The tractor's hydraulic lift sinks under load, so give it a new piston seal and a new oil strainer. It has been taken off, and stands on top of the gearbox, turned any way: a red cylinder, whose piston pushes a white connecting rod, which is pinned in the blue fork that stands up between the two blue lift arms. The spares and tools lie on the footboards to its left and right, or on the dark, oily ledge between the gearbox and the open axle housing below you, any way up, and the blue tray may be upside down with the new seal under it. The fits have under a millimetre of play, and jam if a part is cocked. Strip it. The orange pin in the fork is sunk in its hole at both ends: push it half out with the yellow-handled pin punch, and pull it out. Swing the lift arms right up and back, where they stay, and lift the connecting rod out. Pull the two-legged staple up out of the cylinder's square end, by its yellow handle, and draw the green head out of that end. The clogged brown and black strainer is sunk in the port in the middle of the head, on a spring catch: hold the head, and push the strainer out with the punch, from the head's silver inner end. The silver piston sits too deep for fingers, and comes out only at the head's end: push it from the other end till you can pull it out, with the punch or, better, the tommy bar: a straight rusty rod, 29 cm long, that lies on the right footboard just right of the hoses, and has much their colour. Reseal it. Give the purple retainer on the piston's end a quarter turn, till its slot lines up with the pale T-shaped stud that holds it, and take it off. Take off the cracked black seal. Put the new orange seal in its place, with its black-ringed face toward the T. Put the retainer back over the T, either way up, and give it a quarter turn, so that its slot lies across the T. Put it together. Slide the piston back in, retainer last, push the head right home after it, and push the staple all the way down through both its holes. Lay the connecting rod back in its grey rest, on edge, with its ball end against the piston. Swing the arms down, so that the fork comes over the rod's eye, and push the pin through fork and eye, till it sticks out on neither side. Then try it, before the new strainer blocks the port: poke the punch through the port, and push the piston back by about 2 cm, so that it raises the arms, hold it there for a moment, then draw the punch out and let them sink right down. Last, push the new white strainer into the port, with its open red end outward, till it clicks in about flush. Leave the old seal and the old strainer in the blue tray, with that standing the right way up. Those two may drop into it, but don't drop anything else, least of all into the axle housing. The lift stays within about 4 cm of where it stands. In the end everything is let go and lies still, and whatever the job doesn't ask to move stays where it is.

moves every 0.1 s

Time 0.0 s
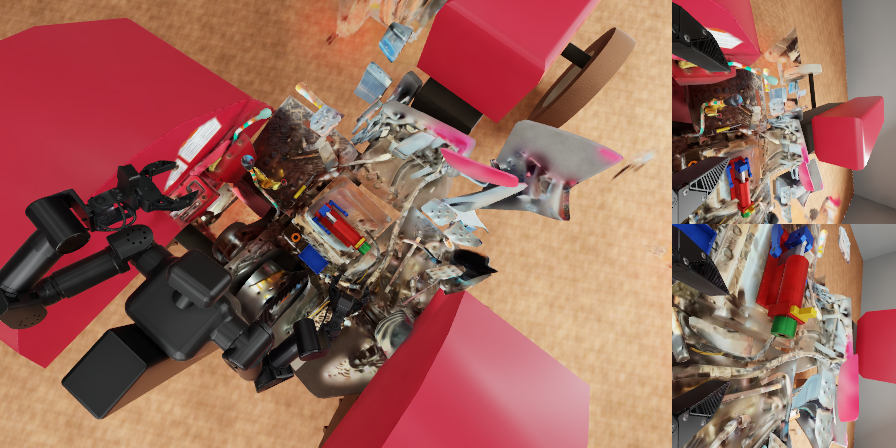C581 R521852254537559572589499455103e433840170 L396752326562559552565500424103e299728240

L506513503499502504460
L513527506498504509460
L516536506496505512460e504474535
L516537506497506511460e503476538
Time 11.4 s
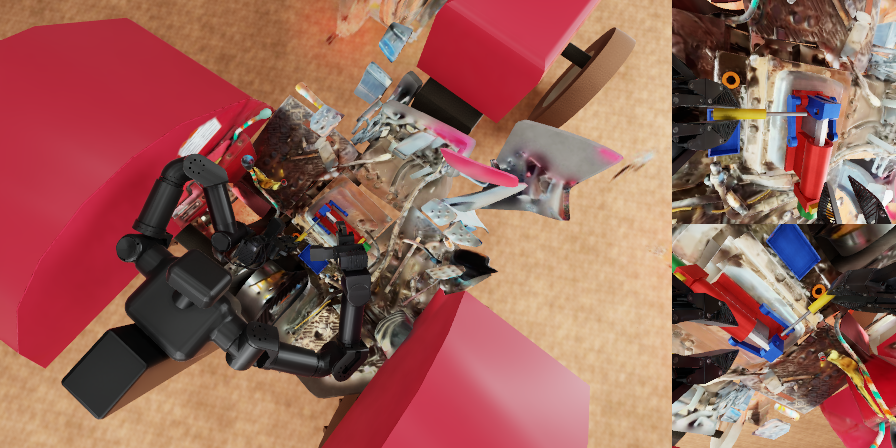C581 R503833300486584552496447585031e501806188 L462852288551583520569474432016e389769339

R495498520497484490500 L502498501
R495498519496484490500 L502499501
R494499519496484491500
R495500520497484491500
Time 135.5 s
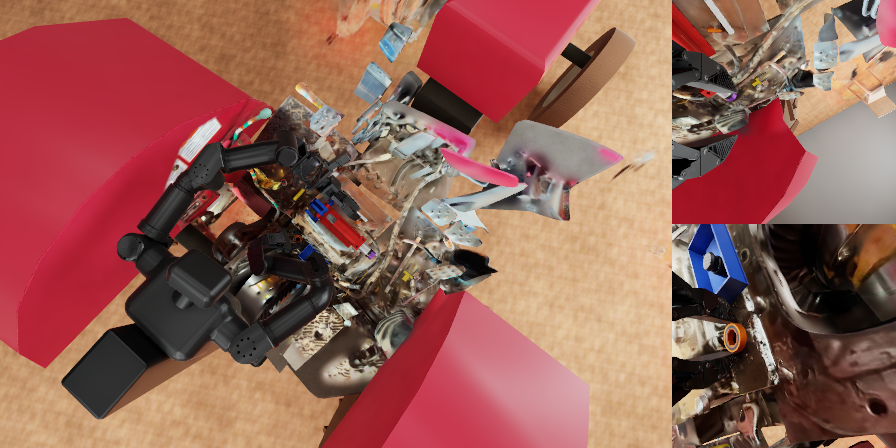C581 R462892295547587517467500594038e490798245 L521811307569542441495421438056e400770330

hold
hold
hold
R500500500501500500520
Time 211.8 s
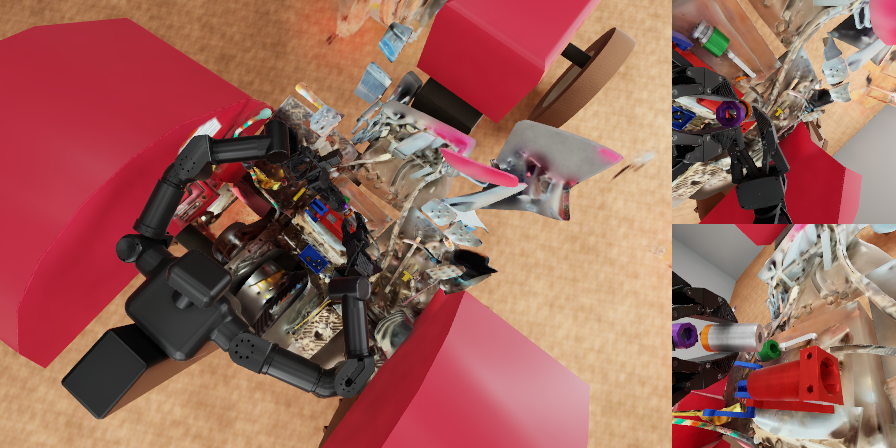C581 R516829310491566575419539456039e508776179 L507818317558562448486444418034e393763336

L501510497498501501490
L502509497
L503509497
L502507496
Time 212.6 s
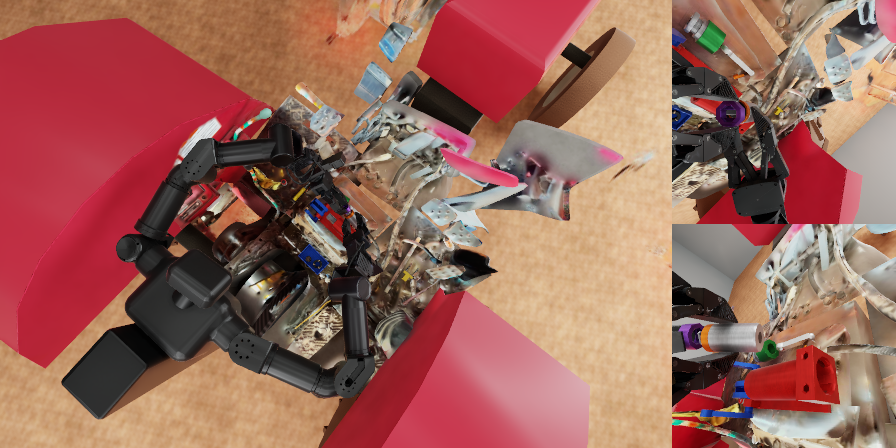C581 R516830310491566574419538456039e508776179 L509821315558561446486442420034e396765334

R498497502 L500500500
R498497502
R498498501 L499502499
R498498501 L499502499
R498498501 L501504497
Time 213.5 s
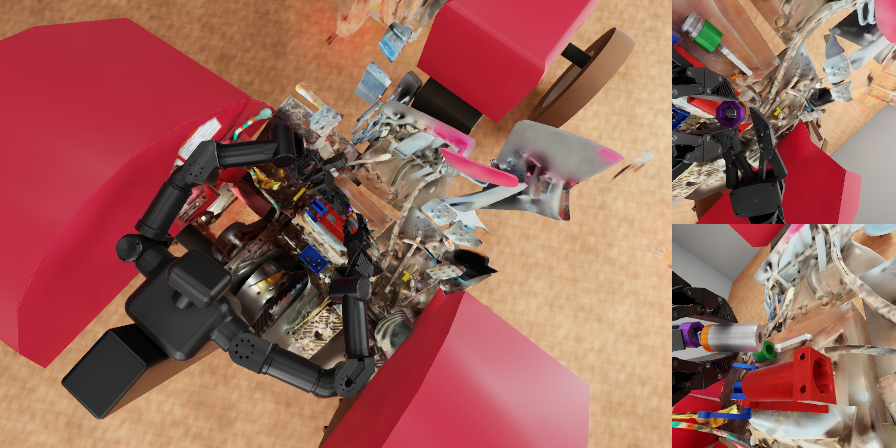C581 R517830309492567574418539457039e508776179 L511821315558561446486442419034e397765332

R494496503 L500500500500500500490
R494496503
R495497503 L500502498
R496497503 L498501499
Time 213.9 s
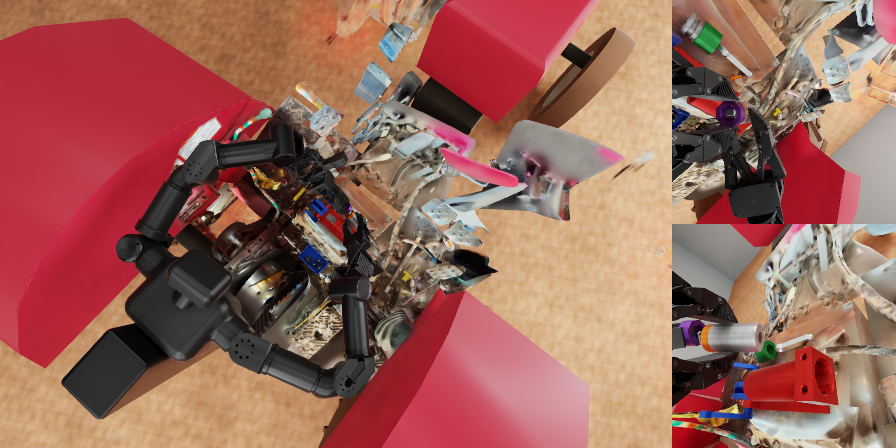C581 R517830310492566574419539457039e508776179 L511821315558561447487443419034e397765332

R496497502 L497499500
R496497502 L498499500
R497498502
R498498501
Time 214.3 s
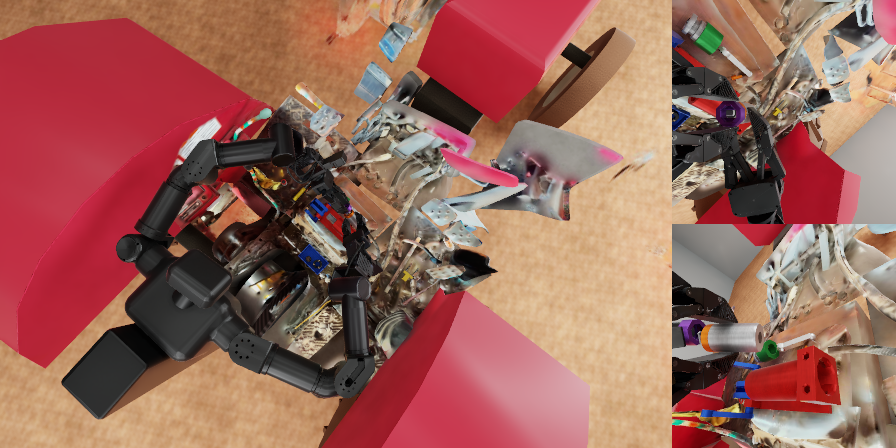C581 R516830310491566575419539456039e508776179 L510821315558561447486443419034e397764333

R498498501
R498498501
R498498501
R498498501
R499498501
R499498501 L497503498
R499498501 L495505497500502500490
R499498501 L494506497
R501498501 L495507497501502501490
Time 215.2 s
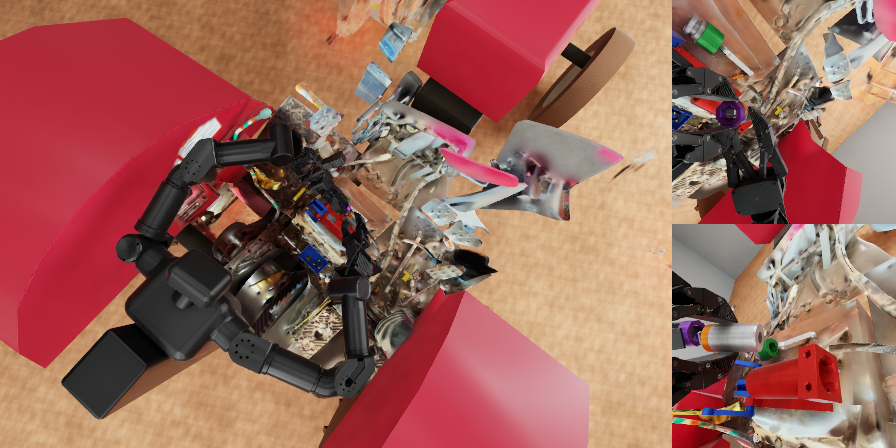C581 R516830310491566574419538456039e508776179 L509821315558561446485443419034e396764334

R501498501 L498508496
R501498501 L500509495
R501498502 L501509495
R500497502 L500500500500500500490
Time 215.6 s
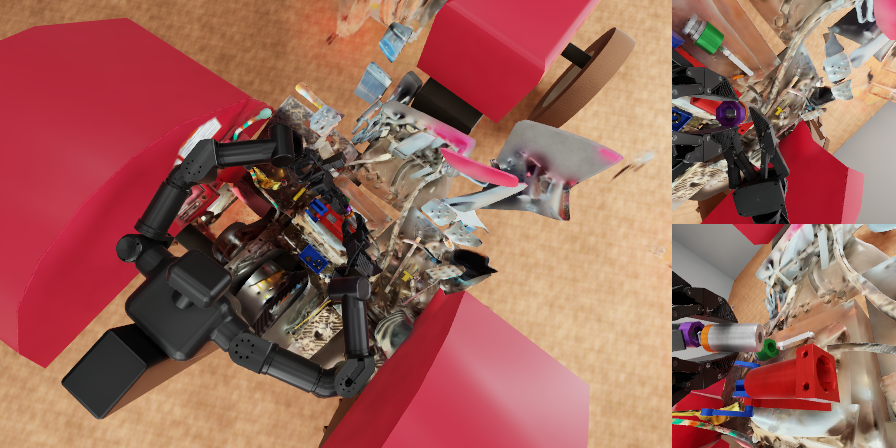C581 R516830310491566574419538456039e508776179 L509821315558561446484444419034e396765333

R499497502 L500500500
R499497502
R499498502
R499498502 L502504497
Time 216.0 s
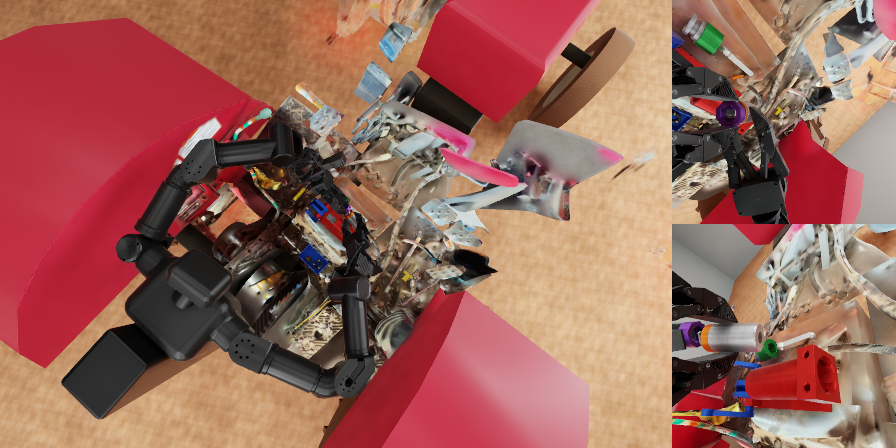C581 R516830310491566574419538456039e508776179 L509821315558561446484443419034e396764333

R499498502 L503505496
R499498502 L503506495
R498497502 L504507494
R496497502 L504509493
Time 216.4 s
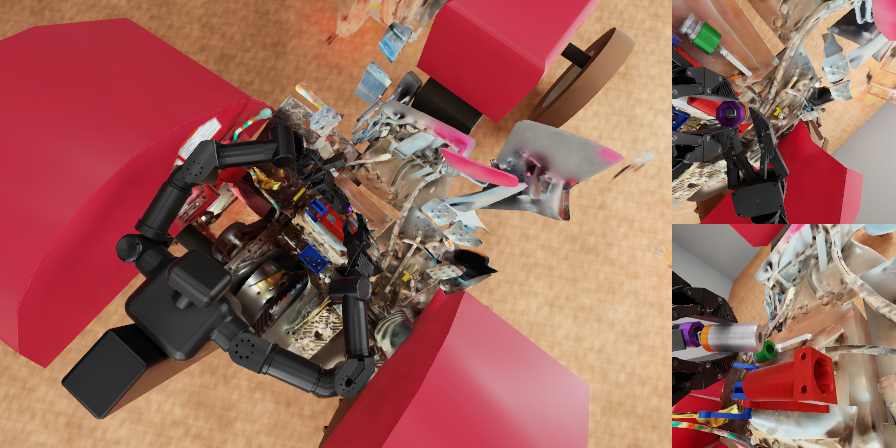C581 R517830309492567574418538457039e508776179 L511822315558561446484444419034e397765333

R495497503 L500500500
R494496504 L500500500
R494496504
R495497503 L500502498
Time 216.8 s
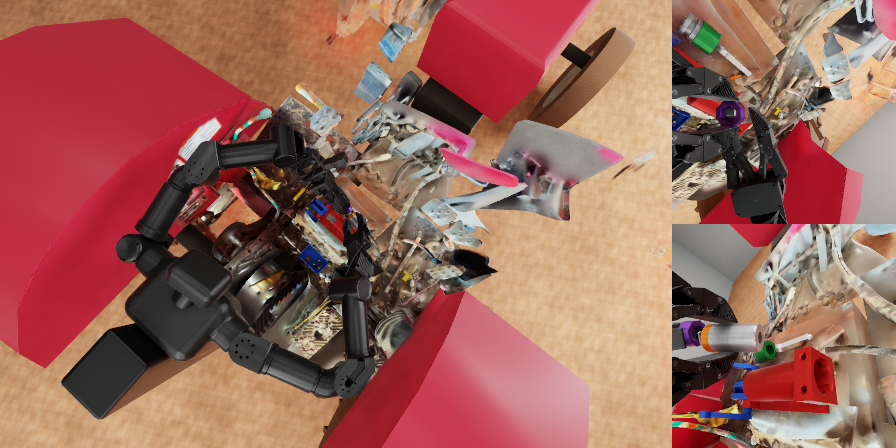C581 R517830309492566574418538457039e508776179 L511821315558561446484443419034e398765332

R495497503 L499501499
R495497503
R495497503 L500501499
R495497503 L499500500
R496497503 L497499501e495500504
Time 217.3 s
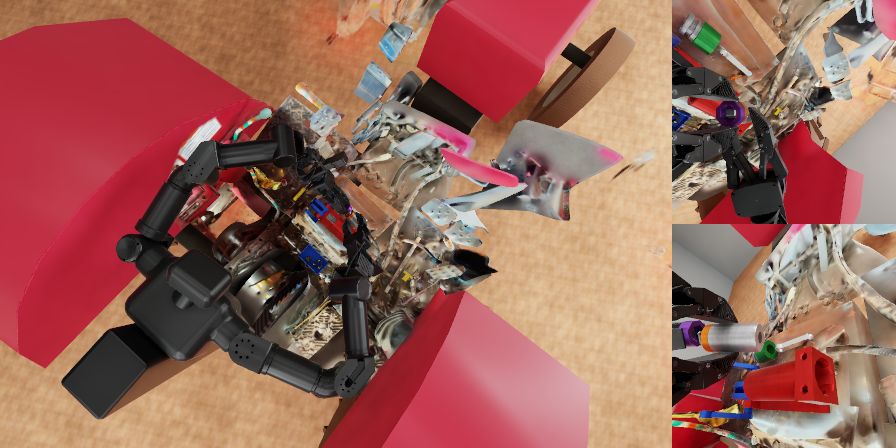C581 R517830310492566575419539457039e508776179 L510821315557561446484443419034e398764332

R496498503 L498500500e495501504
R497499501
R498499501 L500502499
R498499501 L500502499
R498499501 L500502499
R498499501 L500502499
R498499501 L500502499
R498499501 L500502499
R498500501 L497503499499498501490
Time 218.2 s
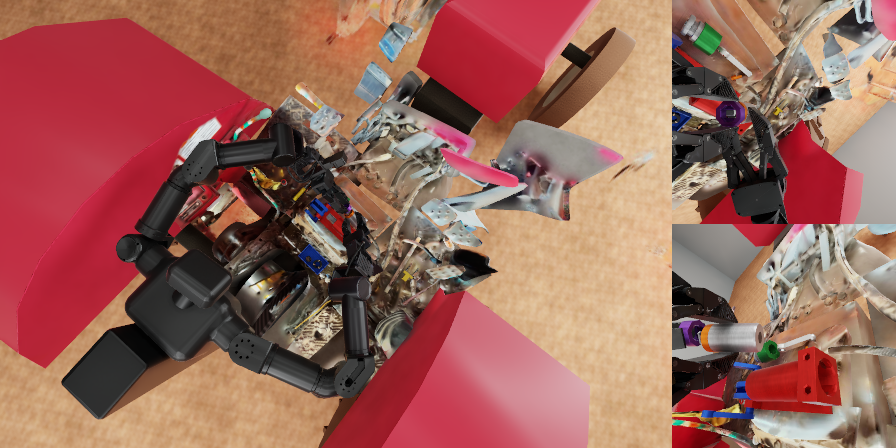C581 R516830310491566575419539456039e508776180 L510821316558561446485443419034e397765333

R498499501 L495505499497497502490
R498499501 L494505499497499502490
L498506497
L502507495
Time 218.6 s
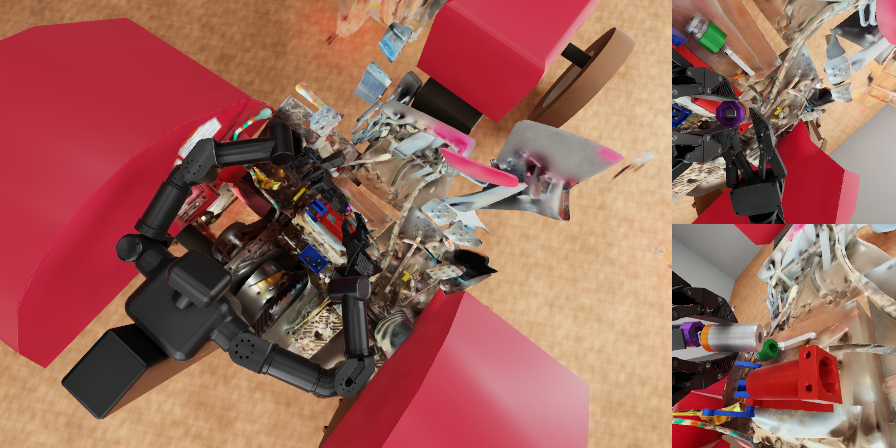C581 R516830310491566574419538456039e508776180 L509821315558561446487441420034e396765334

L502507495
R499498501 L502508494
R498498502 L500500500
R497497503 L500500500500500500490
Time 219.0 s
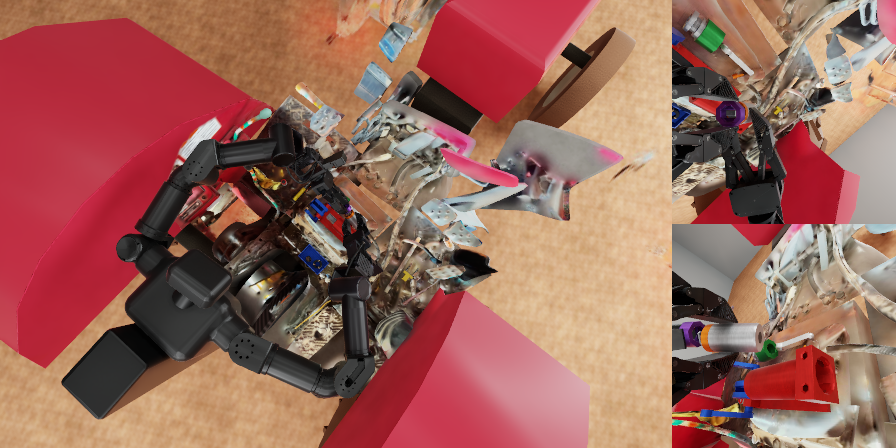C581 R517830310491566574419538456039e508776179 L510821315558561446487441420034e397766333

R497497503
R498498502 L499501499
R497498502
R498498501 L501503497
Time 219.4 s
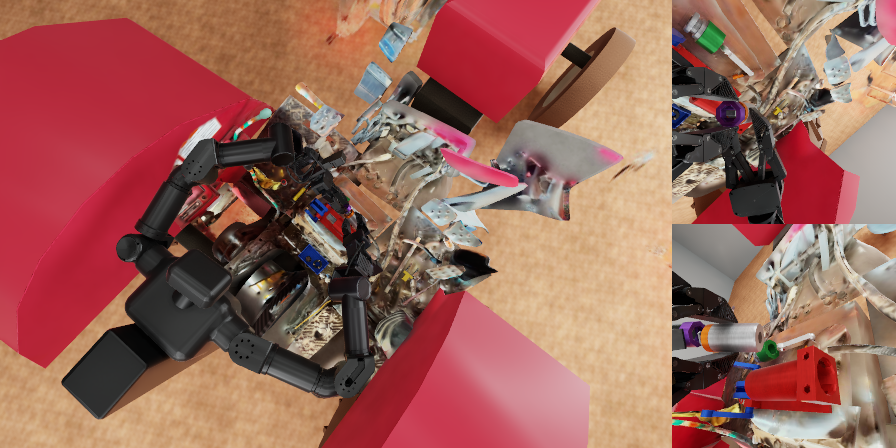C581 R516830310491566575419538456039e508776179 L510821315558561446487441420034e397765333

R498498501 L504505496
R498498501 L504505496
R497498502 L504506495
R495497503 L500500500
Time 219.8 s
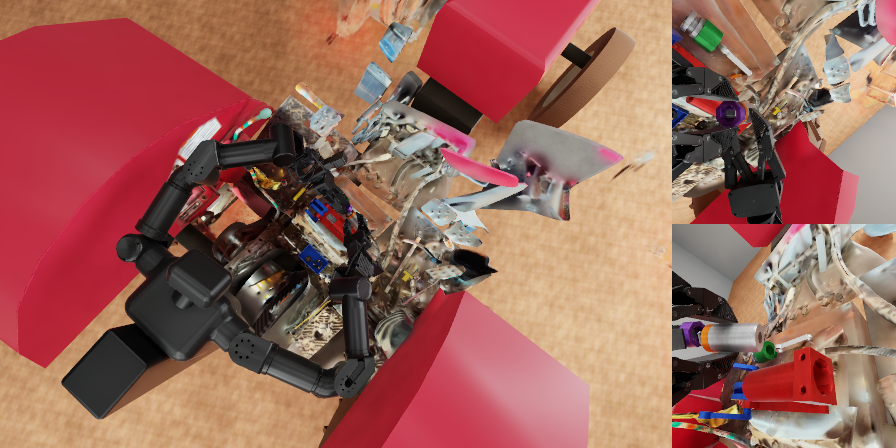C581 R518830309492567574418539457039e508776179 L511821315559560446487441420034e397766333

R494497503 L500500500
R494497503
R495498503
R495498503
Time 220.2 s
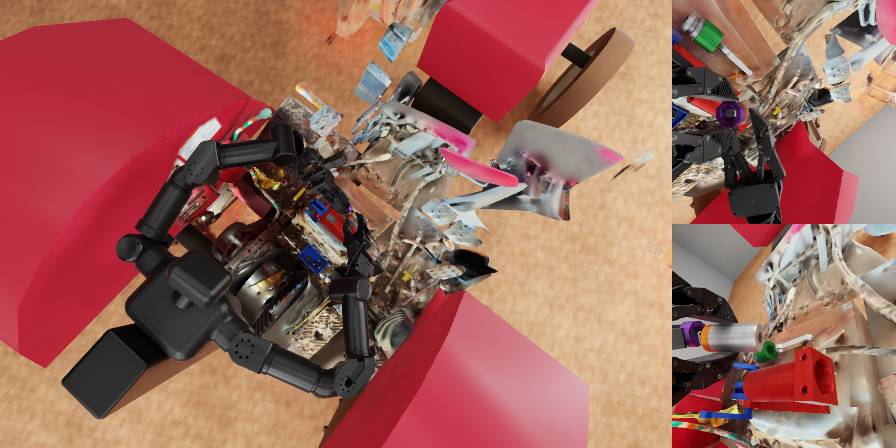C581 R517830310492566574418539457039e508776179 L511821315558560446487441420034e398766332

R495498502 L499500500
R495498502 L498499501
R495498502
R496498502
R497499502
R497499502
R497499501
R497499501
R497499501
R497499501
R497499501 L498502499501501500490
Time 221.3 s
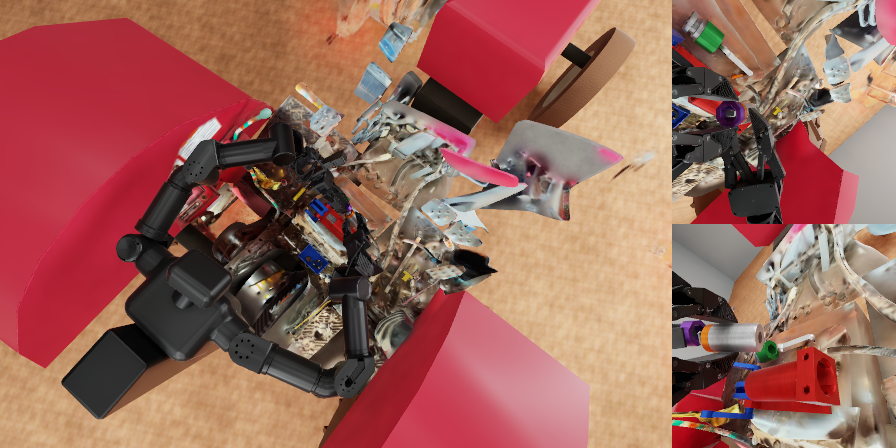C581 R517830310492566575419539457039e508776179 L510821316558561446487441420034e397765333

R497499501 L495504498503501500490
R497499501 L493505497504502500490
R498499502 L494505498
R500499502 L498506496
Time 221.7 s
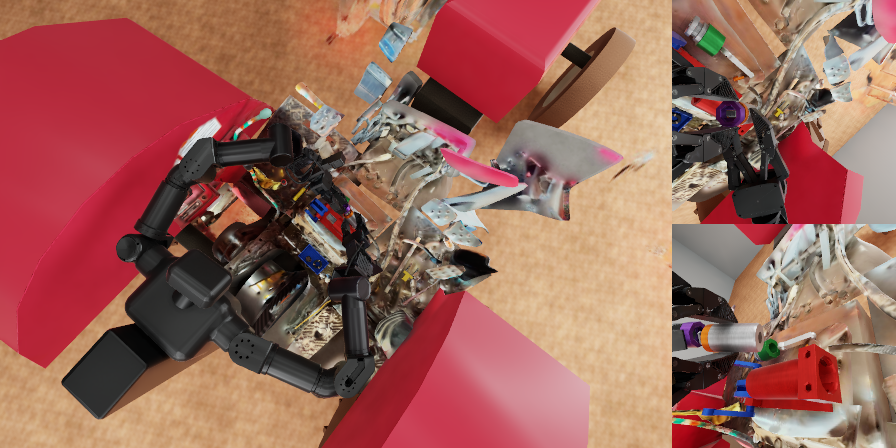C581 R516830310491566574419538456039e508776179 L509821315558562447486444418034e395765334

L501508495
L501508495
R499498501 L502509493
R498498502 L500500500500500500490
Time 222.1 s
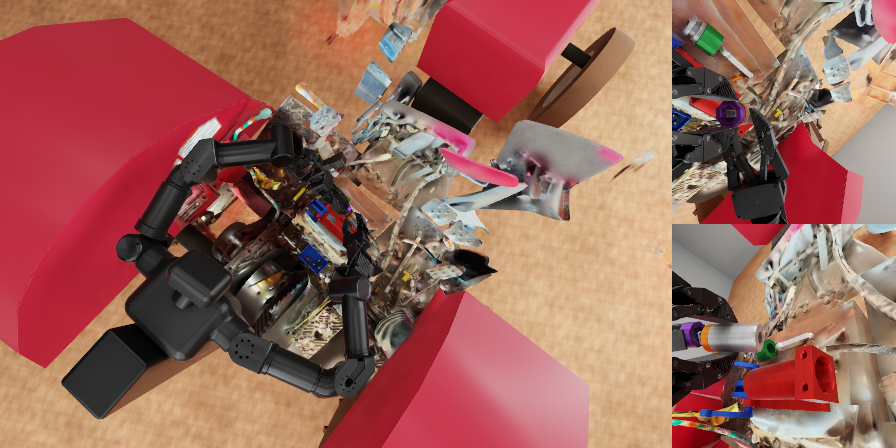C581 R517830309491567574418538456039e508776179 L510822315558562447486444418034e396765334

R498497503 L500500500
R497497503 L499500500
R498498502 L499500500
R498498502 L498500500
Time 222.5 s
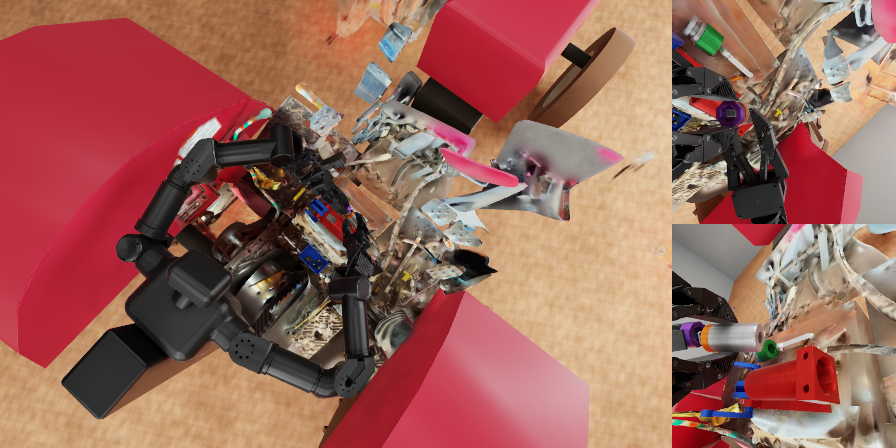C581 R516830310491566574419538456039e508776179 L510821315558562447485444418034e396765334

R498498502
R498498501
R499499501 L501503498
R499499501 L503505496
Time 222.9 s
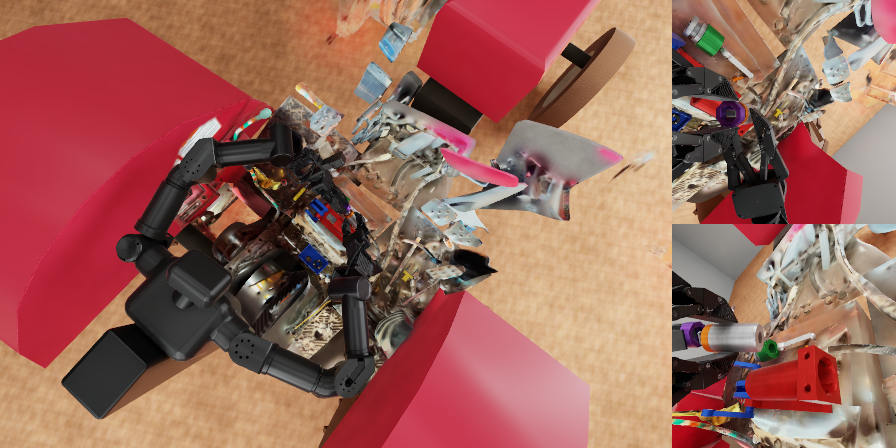C581 R516830310491566575419538456039e508776179 L510821315558562447486444418034e396765334

R499498501 L504505496
R498498501 L504506495
R497497502 L500500500
R496497503 L500500500
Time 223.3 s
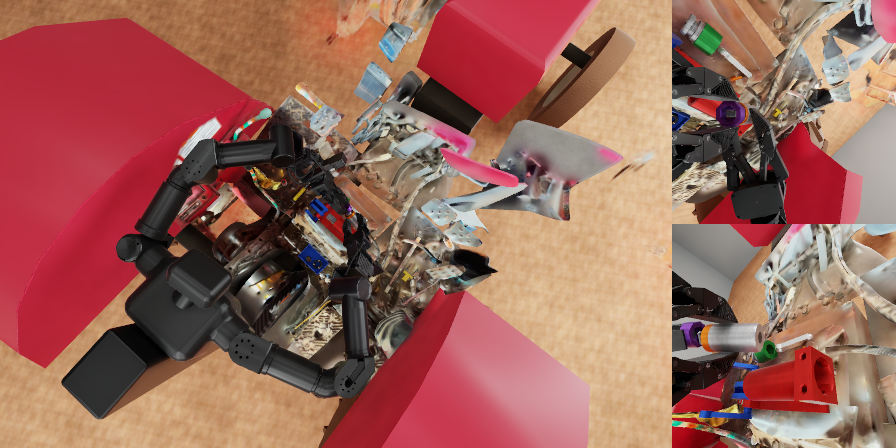C581 R517830309492566574419539457039e508776179 L510821315558562447486444418034e396765333

R496497503
R496498502
R496498502
R496498502 L499500500
R496498502 L498499501
R496498502 L498499501
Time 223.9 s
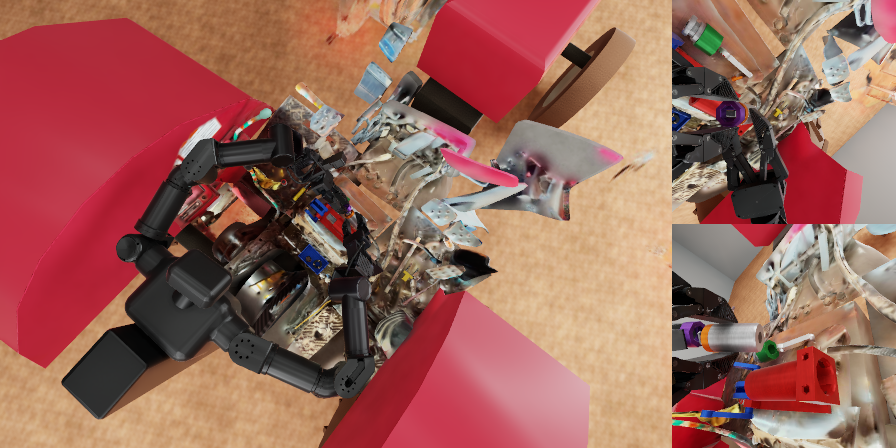C581 R517830310491566575419539456039e508776179 L510821315558562447485444418034e396765333

R497499502
R498499501
R498499501
R498499501
R498499501
R498499501
R498499501
R498499501 L498502499499500499490
R498499501 L495504498498501499490
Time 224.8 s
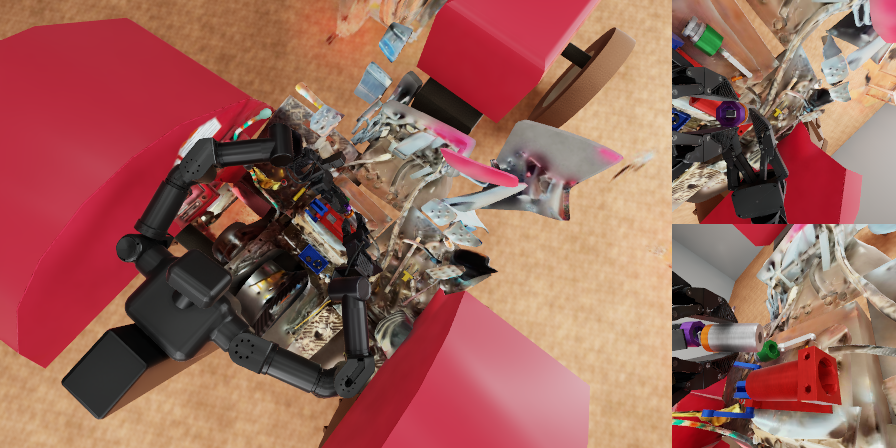C581 R516830310491566575419539456039e508776179 L509821316559561447485444419034e395765334

L495504498
L499506497
L502508495
L502508495
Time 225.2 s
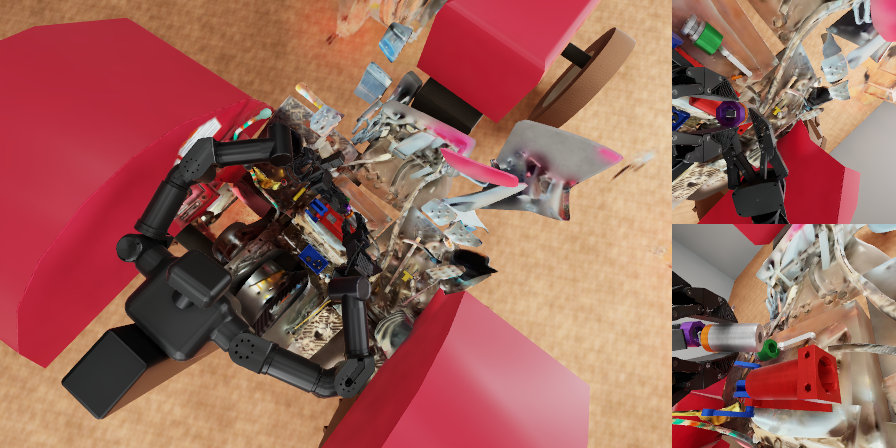C581 R516830310491566574419538456039e508776180 L509821315559560446484443419034e395766335

L500500500500500500490
R499498502 L500500500
R499498502 L499500500
R499498501 L499500500
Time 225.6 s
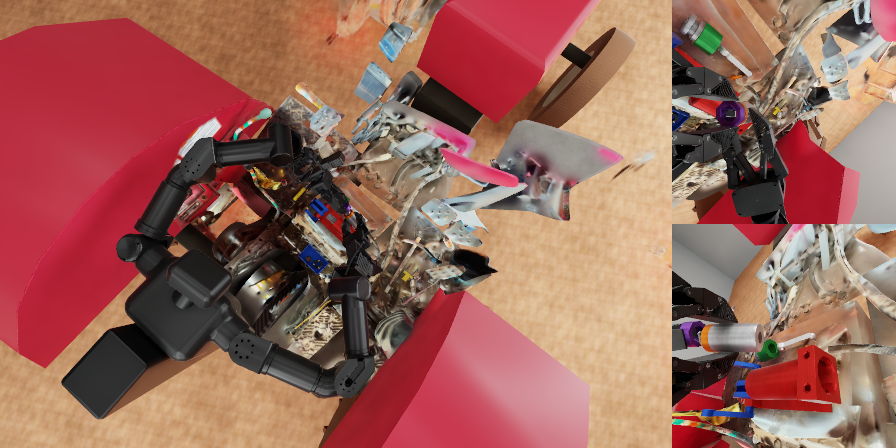C581 R516830310491566574419538456039e508776179 L509821316559560446484443419034e395766335

R499499501 L498500500
hold
hold
L501503498
L503504496
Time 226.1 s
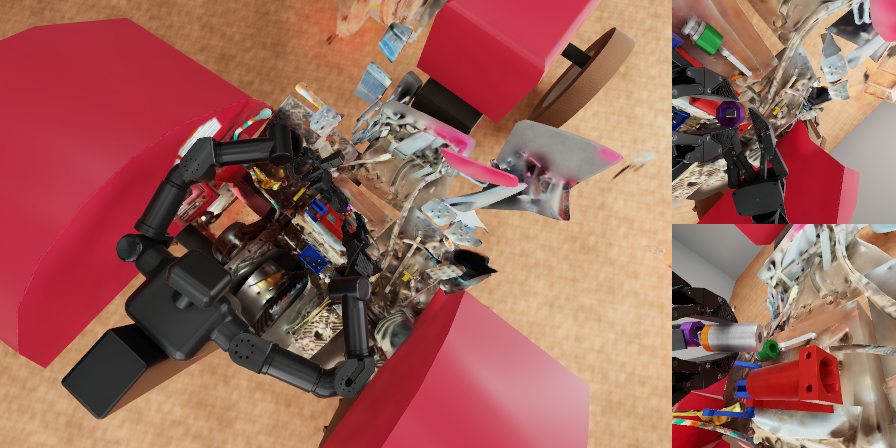C581 R516830310491566575419539456039e508776179 L509821316559560446484443419034e395766335

L503505496
L504506495
R498499501 L500500500
R497499501 L500500500
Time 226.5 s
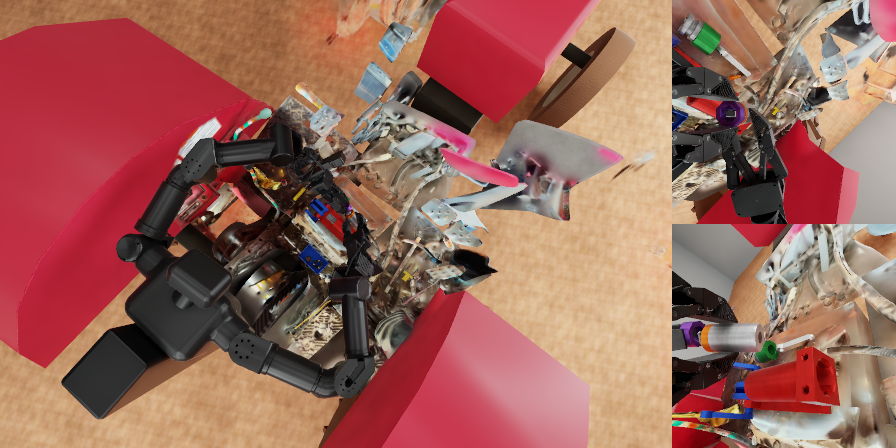C581 R517830310492566575419539457039e508776179 L510821316559560446484443420034e395766334

R497499501
R497500501
R497500501
R497500501 L499500500
R497500501 L498499501
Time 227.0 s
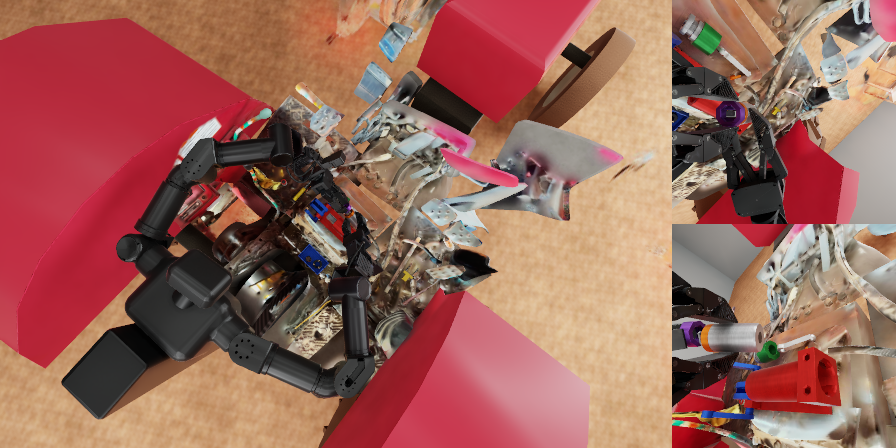C581 R517829310491566575419539457039e508776179 L510821316559560446484443420034e396766334

R498500501 L498499501
hold
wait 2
L499502499501500501490
L498503499501500503490
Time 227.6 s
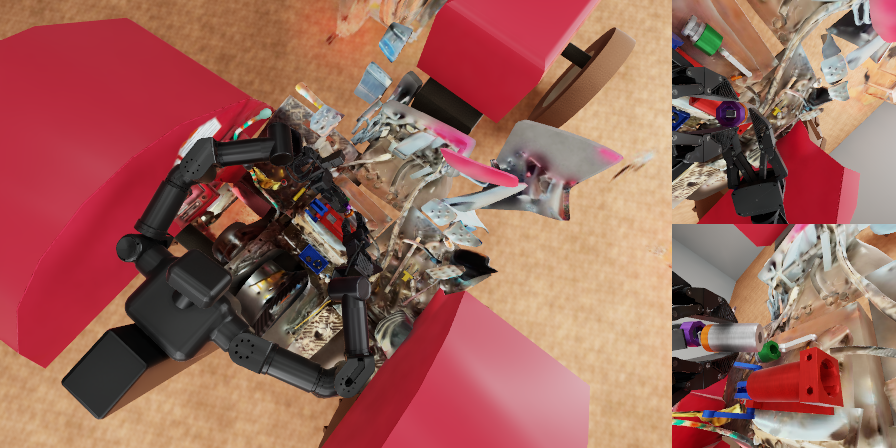C581 R516829310491566575419539456039e508776180 L509821316559561446485443419034e395765334

L500504497
L503506496
L502506496
L500500500
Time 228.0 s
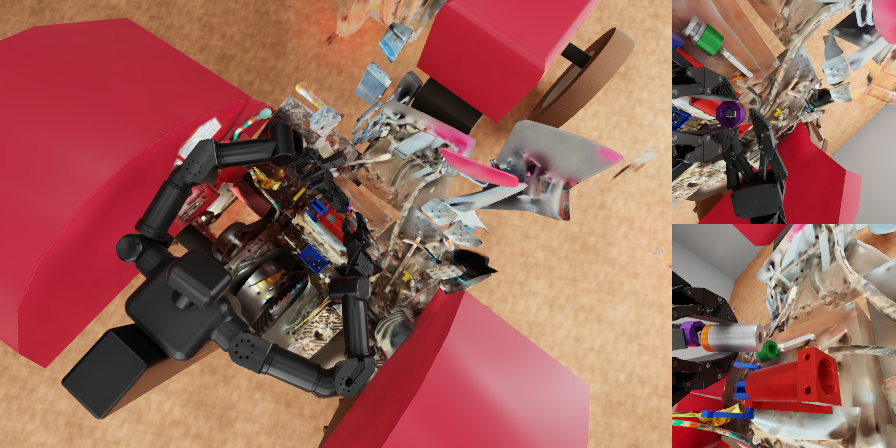C581 R516830310491566575419539456039e508776180 L510821316558561447486443419034e397765333

R498499500 L500500500
R498499500
L500501500
L499500500
L498500500
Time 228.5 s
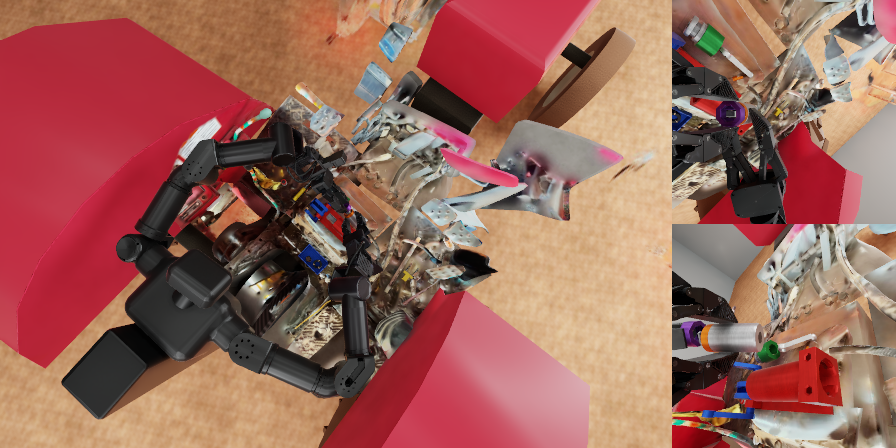C581 R516829310491566575419539456039e508776180 L510821316558562446486443419034e397765333

hold
hold
L502502499
L504504497
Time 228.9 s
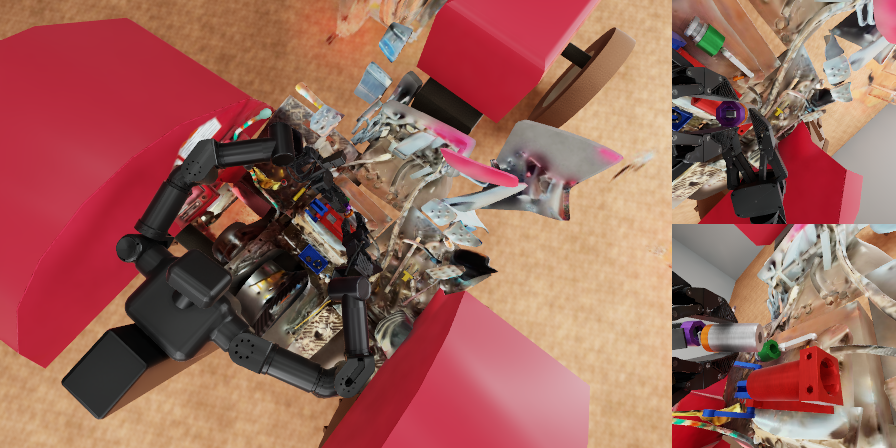C581 R516829310491566575419539456039e508776180 L510821316558562446486443419034e397765333

L503504497
L503505496
R498499501 L504506495
R498499501 L504506495
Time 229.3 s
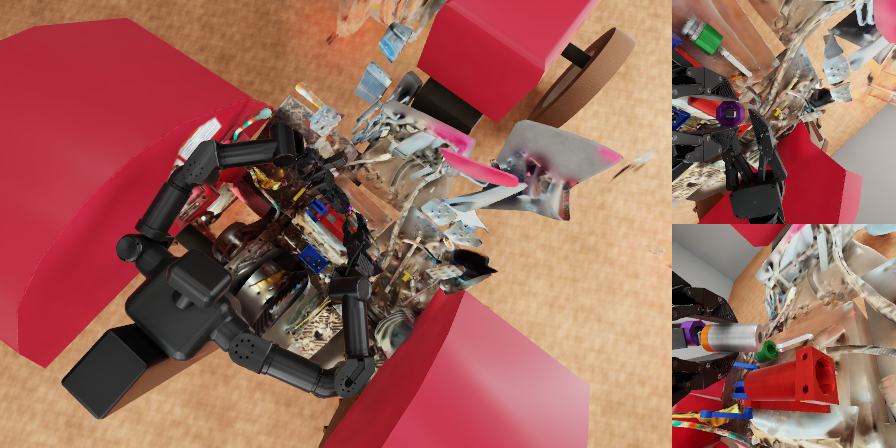C581 R517830309492566574418538457039e508776179 L511821315558562447486443419034e398765332

R496498502 L500500500
R495498503 L500500500
R495498503 L500500500
R496499502
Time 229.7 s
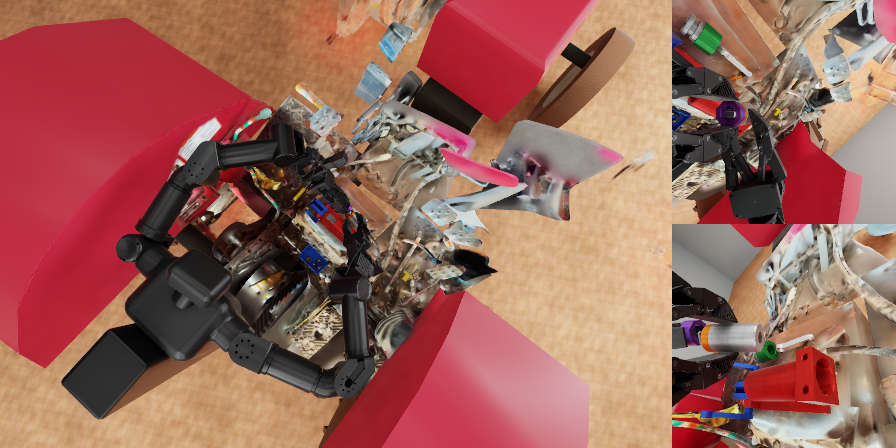C581 R517830310492566575419539457039e508776179 L511821316558562446486443419034e398765332

R496499502 L499500500
R496499502 L498499502
R496499502 L498499501
R497500502
R498500501
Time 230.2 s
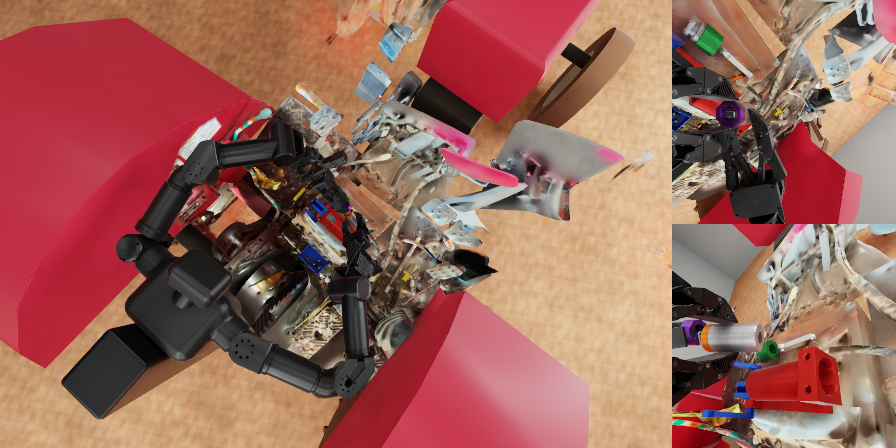C581 R516829310491566575419539456039e508776179 L510821316558562446486443419034e397765332

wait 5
L498502499500499500490
L495503498499499499490
L493504498
L492505497
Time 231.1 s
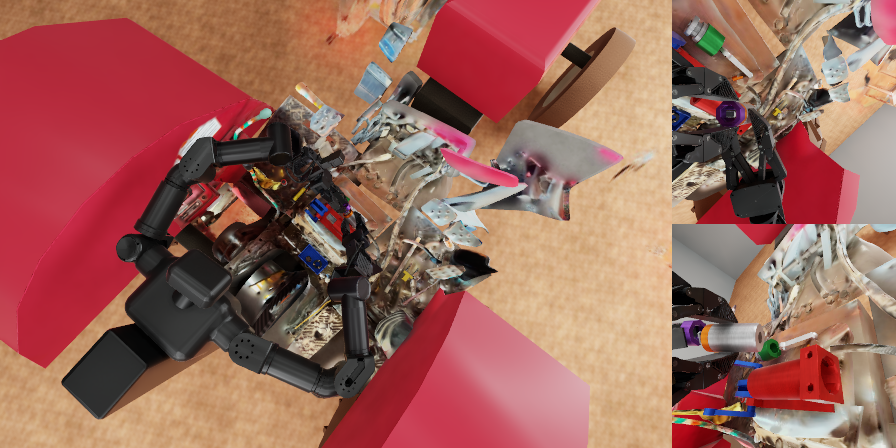C581 R515829310490566575419538456039e508776180 L509821316559561447486443419034e395765335

L494505496
R502500500 L498506495
R502500500 L502507495
L501507495
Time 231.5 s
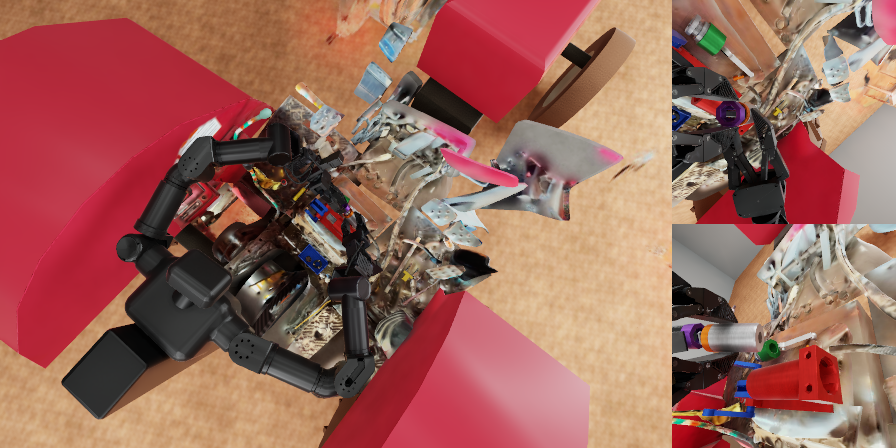C581 R516830310491566575419538456039e508776180 L509821316559560447486443419034e394766335

L502508493
L502509492
R499499501 L500500500500500500490
R497497502 L500500500
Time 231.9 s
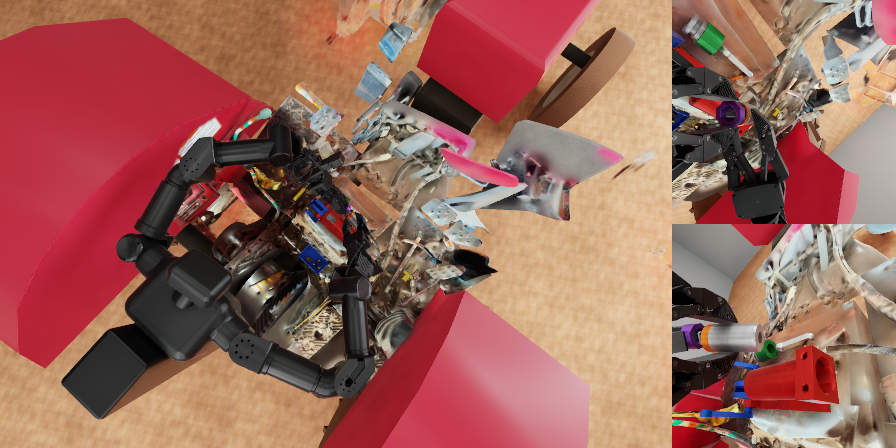C581 R517830310491566574419538456039e508776179 L509822315560560447486443419034e394766335

R497497502 L500500500
R498499501 L499501500
R497499501 L498500500
R497499501 L498500500
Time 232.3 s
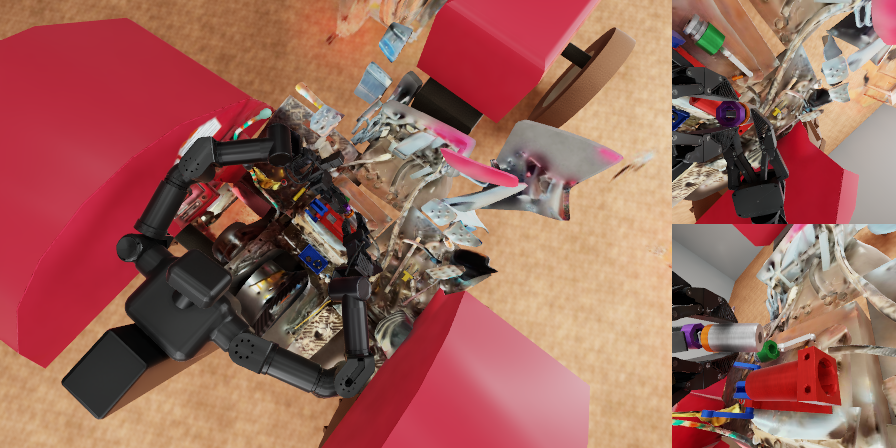C581 R516830310491566575419539456039e508776179 L509822316560560447486442419034e394766335

R498499501
L501502498
L502504497
L502504497
R498499501 L503506495
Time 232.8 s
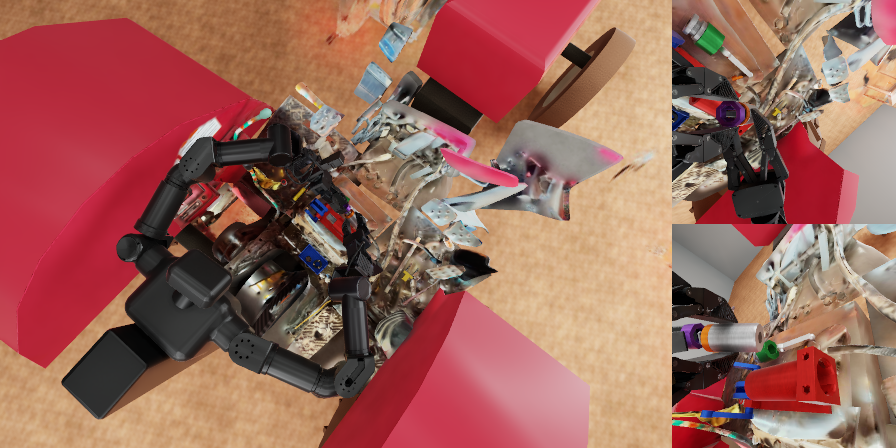C581 R517830310492566575419539457039e508776179 L509822315560560447486443419034e394766335

R497499501 L504507494
R496498501 L500500500
R495498502 L500500500
R495498502
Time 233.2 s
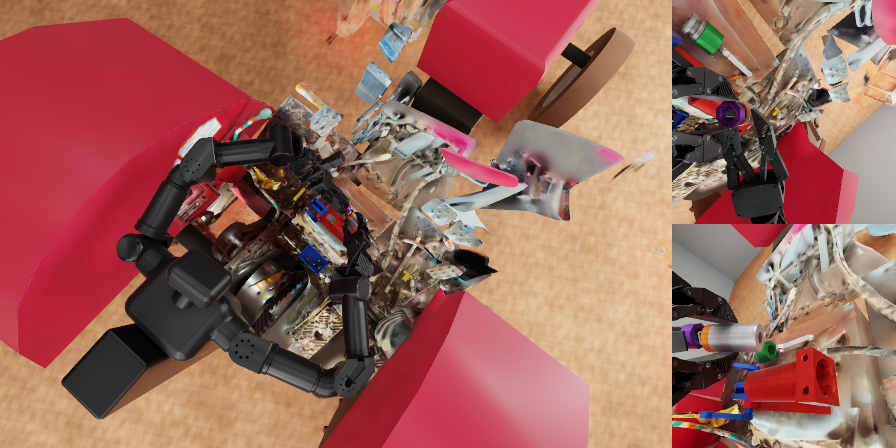C581 R517830310492566575419539457039e508776179 L510822315560560447486442420034e395766335

R496499501 L500501499
R495499501
R495499501
R495499501 L498500501
R496499501 L497499502
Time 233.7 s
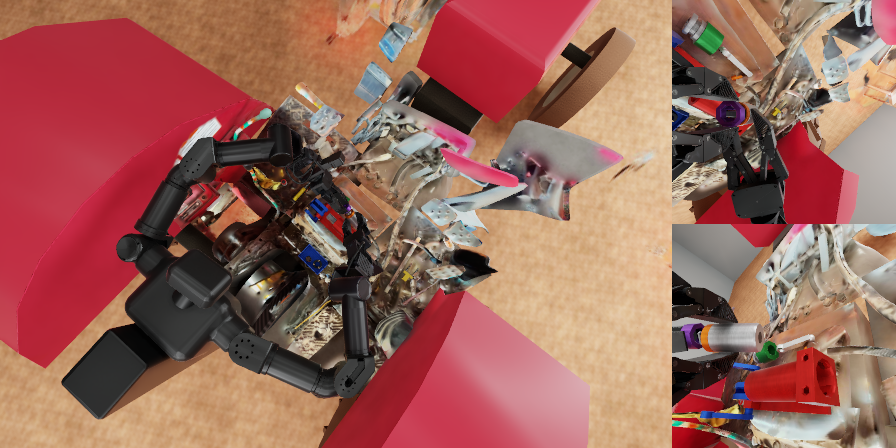C581 R517830310492566575419539457039e508776179 L509821316560560447486442419034e395766335

R496499501 L498499501
R497500501
R498500500
R498500500
R498500500
R498501500
R498501500
R498500500
R498500500 L498502500501502500490
R498501500 L496503500503504500490
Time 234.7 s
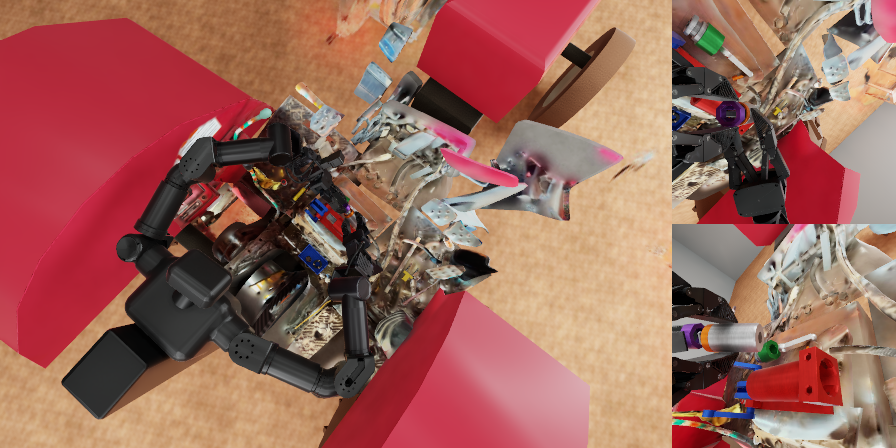C581 R516829310491566575419539456039e508776180 L509821316559560446485443419034e394766335

L499504499502502501490
R501503498 L503504497
R503504497 L502504499
R503504497 L502504499
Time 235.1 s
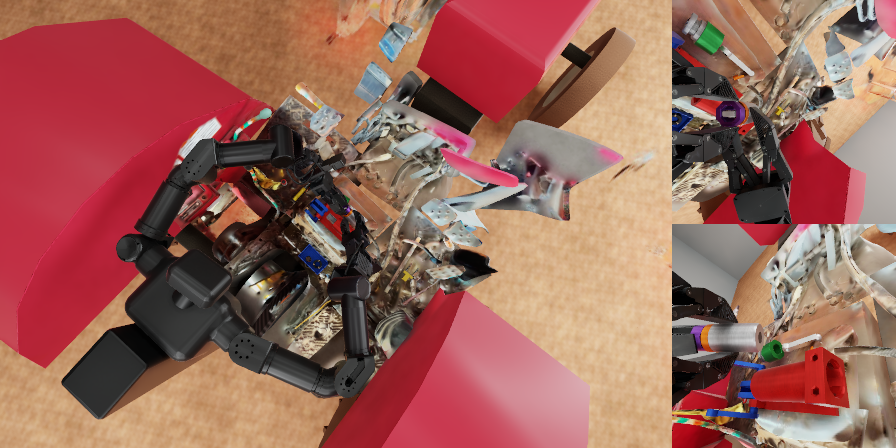C581 R515828311490565575419539456039e508776180 L509823314557561446483444419034e396766334

R503504496 L504505499
R504504496 L503504499
R502503497 L503505498
R501503498 L503507497
